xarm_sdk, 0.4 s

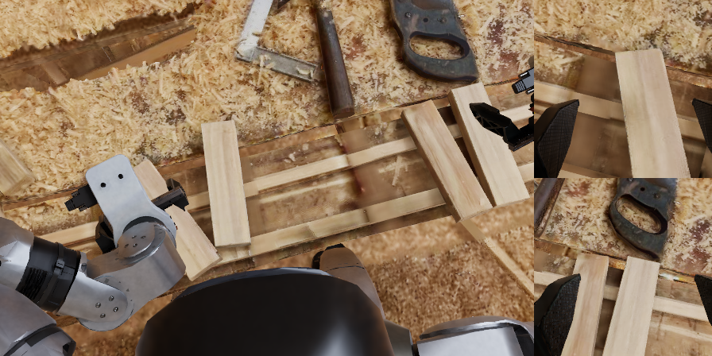R 259 -322 125, 63 23 -74, 31 -95 -3, 81. L 212 143 75, 51 19 -84, 33 -94 -2, 81. Camera 100 -3 738, 17 -3 -99, -16 -99 0
right.set_servo_cartesian([258.9, -322.3, 125.4, -177.7, -41.9, 16.3])
right.set_gripper_position(839)
left.set_servo_cartesian([212.3, 142.7, 75.4, -178.6, -32.8, 18.5])
left.set_gripper_position(841)

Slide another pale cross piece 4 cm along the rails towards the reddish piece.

right.set_servo_cartesian([258.7, -322.1, 125.2, -177.6, -41.9, 16.3])
right.set_gripper_position(848)
left.set_servo_cartesian([220.3, 163.7, 100.1, -180.8, -37.0, 2.1])
left.set_gripper_position(849)
